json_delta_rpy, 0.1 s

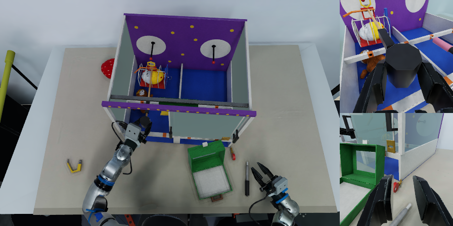R 239 -329 103, 85 53 -1, 53 -85 0, 29. L 420 90 145, 86 -46 -21, -48 -88 -3, 38. Camera 75 -10 1044, 39 1 -92, -2 -100 -1

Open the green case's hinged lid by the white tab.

{"right": {"grip": 0.37}, "left": {"position": {"x": -0.1, "y": -0.6, "z": -0.2}, "grip": 0.00}}
